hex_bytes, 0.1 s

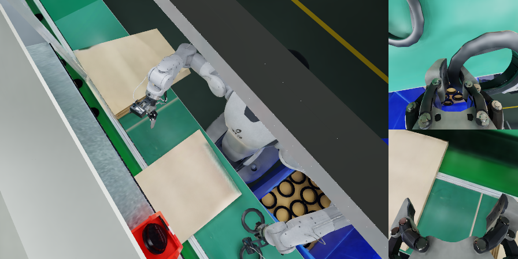R -268 952 344, -47 58 -67, -82 0 57, 126. L 326 1152 -182, -13 99 -5, -41 0 91, 16. Camera 1239, 0 95 30, 100 0 0

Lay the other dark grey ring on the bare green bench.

8008008008008008000007DA7BD7FE8067FE7EAFFF
